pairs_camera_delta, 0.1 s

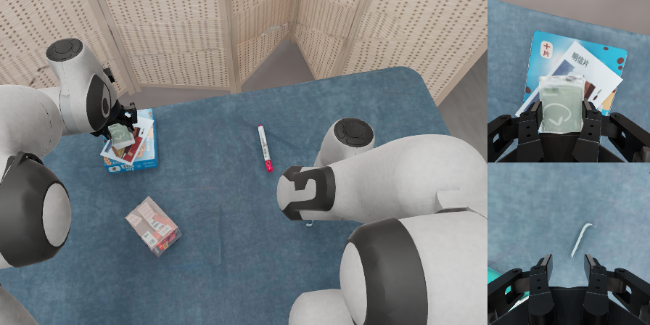R 192 88 985, 0 43 90, -95 29 -14, 40. L -328 -82 1041, 3 40 92, 93 -35 12, 45. Camera 999, 0 -43 -90

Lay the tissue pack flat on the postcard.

R: position x=+0 y=+0 z=+0 grip=+1 | L: position x=+9 y=+0 z=+19 rotation rx=-1.2 ry=-2.0 rz=-0.1 grip=-40
